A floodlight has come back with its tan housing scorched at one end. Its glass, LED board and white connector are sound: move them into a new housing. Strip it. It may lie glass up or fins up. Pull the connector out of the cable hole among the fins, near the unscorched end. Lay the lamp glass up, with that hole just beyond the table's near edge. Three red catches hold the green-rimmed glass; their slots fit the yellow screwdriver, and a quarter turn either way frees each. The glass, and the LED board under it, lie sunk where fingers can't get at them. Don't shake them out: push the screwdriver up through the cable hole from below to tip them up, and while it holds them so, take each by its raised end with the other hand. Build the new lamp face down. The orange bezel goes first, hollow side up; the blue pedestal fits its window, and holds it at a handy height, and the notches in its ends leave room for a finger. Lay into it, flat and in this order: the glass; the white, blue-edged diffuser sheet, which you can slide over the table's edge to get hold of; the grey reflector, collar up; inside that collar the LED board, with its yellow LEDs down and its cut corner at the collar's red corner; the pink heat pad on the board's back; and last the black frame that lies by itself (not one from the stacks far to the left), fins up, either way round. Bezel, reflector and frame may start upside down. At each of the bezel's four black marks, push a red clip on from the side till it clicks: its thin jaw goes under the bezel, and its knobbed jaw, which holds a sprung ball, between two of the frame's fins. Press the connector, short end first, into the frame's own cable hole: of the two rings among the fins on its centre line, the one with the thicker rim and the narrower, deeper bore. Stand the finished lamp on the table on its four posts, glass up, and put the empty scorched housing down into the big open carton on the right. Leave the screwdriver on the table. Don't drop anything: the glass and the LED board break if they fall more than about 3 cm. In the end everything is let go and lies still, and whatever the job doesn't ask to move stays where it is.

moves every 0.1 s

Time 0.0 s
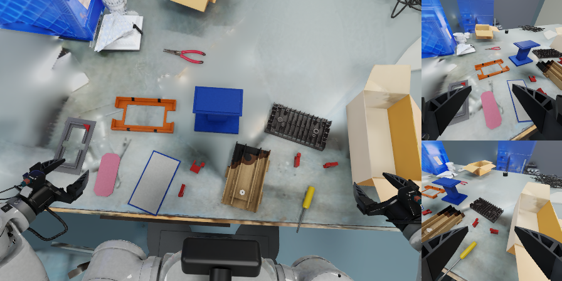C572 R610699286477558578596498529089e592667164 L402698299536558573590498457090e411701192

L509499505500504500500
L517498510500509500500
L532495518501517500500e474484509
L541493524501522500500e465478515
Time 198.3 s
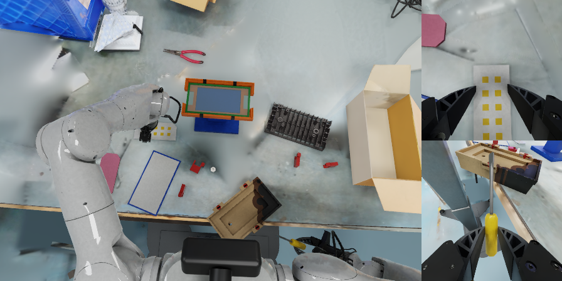C572 R573757242438572530535492593022e619632211 L437757346474597502506500600070e431634296

R526448537501477487490 L501506500500500500514
R533458547498482478490e478462483 L502503500500500500513
R530470546497486477490e486480488 L502501500500500500511
R528480541498489477490
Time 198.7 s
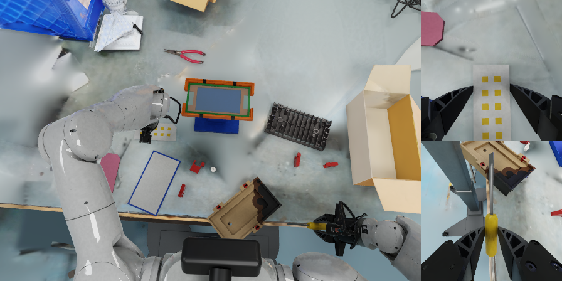C572 R585743255452587513511492599022e612619206 L437757346474597502507500600081e431635297

R527498533499490478490
R527511529500490479490
R527519524499490479490
R529519526499490478490
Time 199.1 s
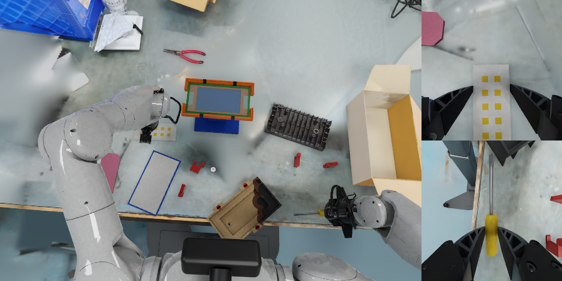C572 R598746266482598505495494600022e616623211 L437757346474597502506500600081e431635297

R521519520499492483490
R512519515500495489490
R505517506500498495490
R500514502
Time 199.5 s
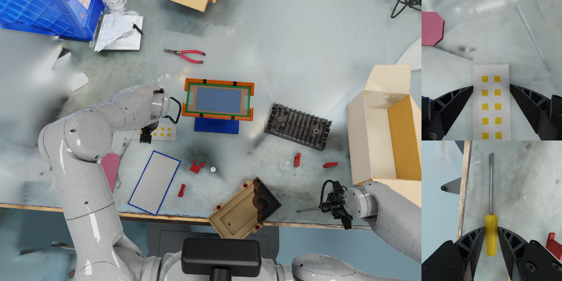C572 R604753272500600502486497599022e621633217 L437757346474597502506500600081e431635297

R501511500
R501510500
R501506500499500500514
R500503499500500500514
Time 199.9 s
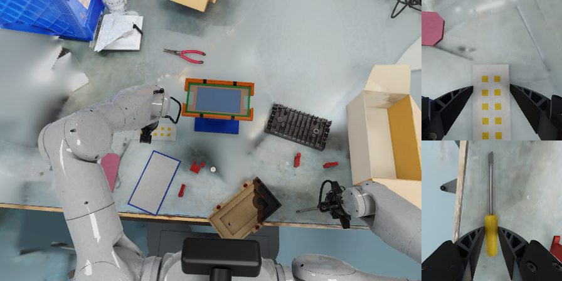C572 R604756272500600502486497599028e622636218 L437757346474597502506500600081e431635297

R500502499500500500512
hold
hold
hold
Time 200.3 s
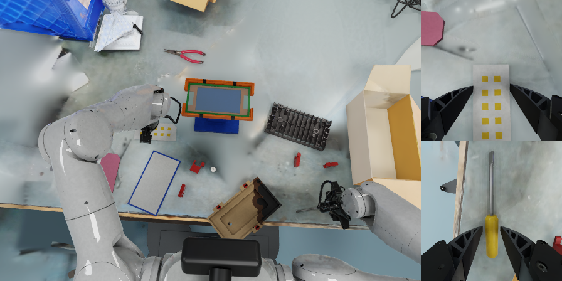C572 R604757272500600502486498599034e622635218 L437757346474597502506500600081e431634297

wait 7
R500492500 L503492500
R501483500 L505483500
R499474502501498502511 L506477501
R498470503501496504511 L505475503
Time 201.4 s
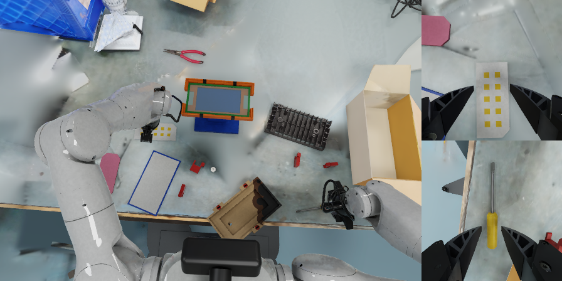C572 R604751272498600502485498599039e620631216 L439753346474597501507500600081e431632296

R495477506501492508506 L503484502
R491486509501487512500 L500492502
R487490510503480513500 L499497500
R482490511506475513500 L498497501
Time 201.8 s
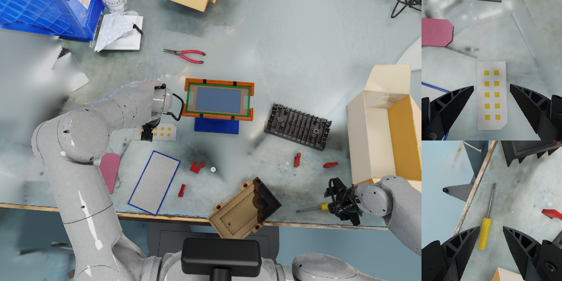C572 R598744274480598502461490591045e619628214 L440750346474597502507500600081e431629295

R477492510507471508500 L498497501
R474494508508468503500 L498498501
R468495506507466499500 L499498501
R466495504506466497500
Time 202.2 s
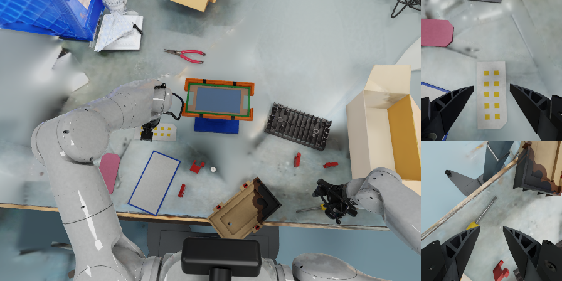C572 R590742277477597501428482568045e620630215 L440749346474597502507500600081e431629295

R462495504505466496500
R462496504504466495500e510536511
R459497504503466494500e510550517
R457496507502466494500
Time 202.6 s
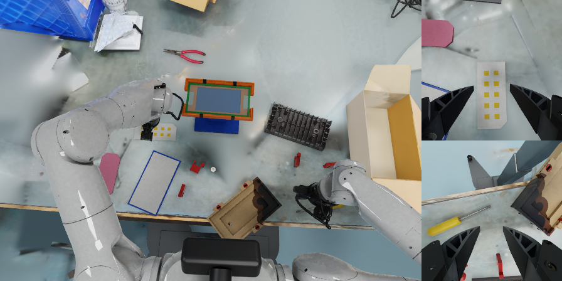C572 R577741278488599495404489525045e623644219 L440749346474597502507500600081e431629295

R455497507501465495500
R452498507499466497500
R451499507498466498500
R452500508497465497500
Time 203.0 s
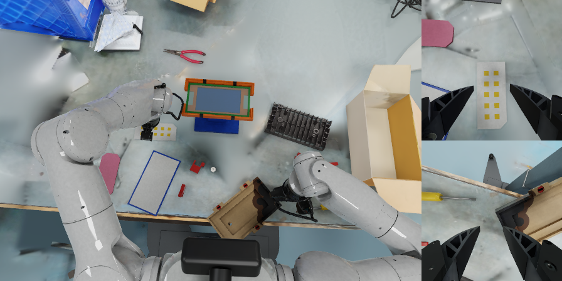C572 R559740281498600491403496476045e621669237 L440749346474597502507500600081e431629295

R461501505496466494500e479479575
R463501505496465493500e472477576
R473501505497471493500e474478561
R484501504498483495500
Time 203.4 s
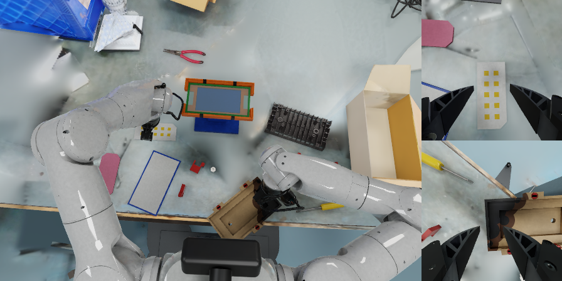C572 R548740284508599488418500443045e614664258 L440749346474597502507500600081e431629295

R493501501499493499500
R497500501
Re499496502
hold
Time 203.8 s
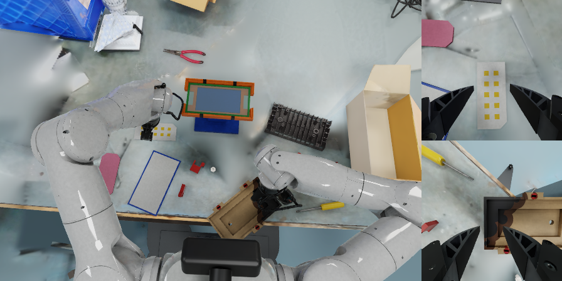C572 R546741284509599487421499438045e613663262 L440749346474597502507500600081e431629295

hold
hold
hold
R501507498
R501514497
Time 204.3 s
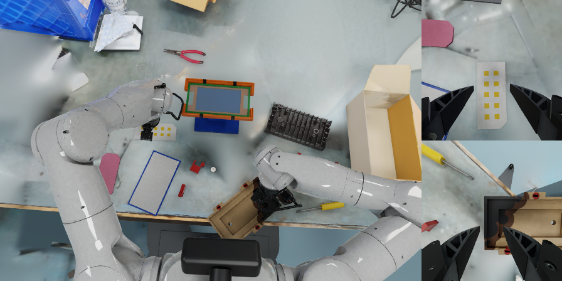C572 R546742284510599488422500438045e612663262 L440749346474597502507500600081e431629295

R502518496
R502518497e499498502
R502514498e498492504
R503509499
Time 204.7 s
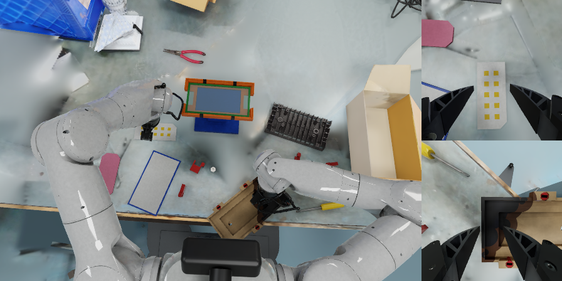C572 R546748283509599488422499438045e612663262 L440749346474597502507500600081e431629295

R502507500
R501508499
R501505499499501500460e498493504
R500502499499501500460e498491504
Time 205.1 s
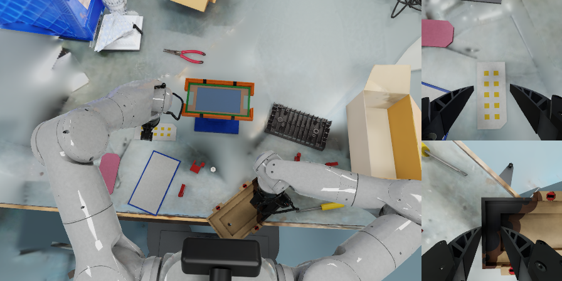C572 R546750282509599487421499439034e612663262 L440749346474597502507500600081e431629295

R502500501500500499467
R501500501501500500466
R501500501501500500466
hold
